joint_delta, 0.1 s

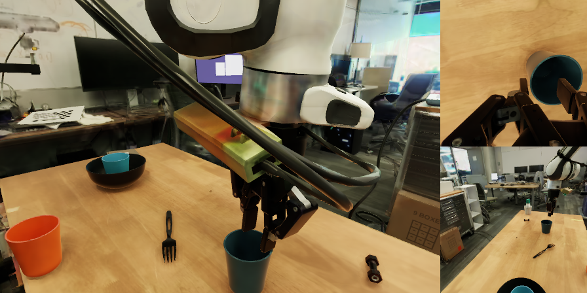R joints -23 22 -9 -118 13 137 -31, 501 -290 132, 1 11 -99, 18 98 11, 35. Camera 265 -474 351, 64 71 -31, 75 -67 1

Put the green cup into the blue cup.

R490529507530515498482499
